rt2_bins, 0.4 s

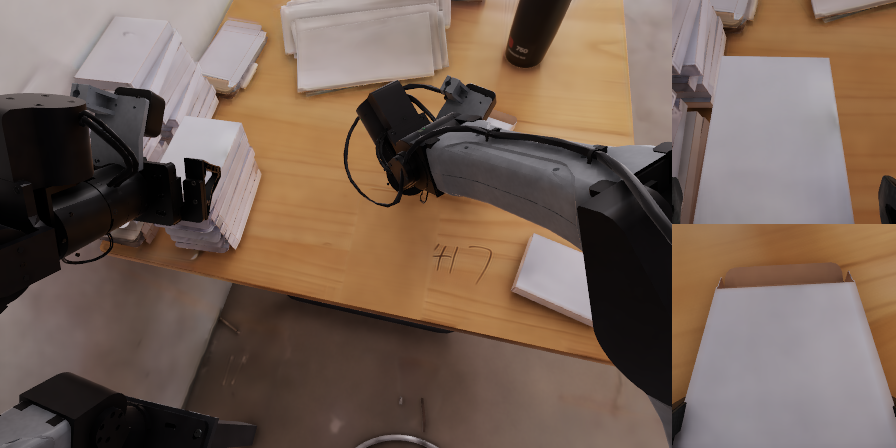R 474 -62 28, 70 -39 -60, -43 -90 8, 86. L 296 288 159, 76 0 -65, 0 -100 0, 97. Camera 63 1 546, 43 18 -88, 20 -98 -10

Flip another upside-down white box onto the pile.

0 123 129 144 152 151 132 39 129 93 134 131 116 113 1
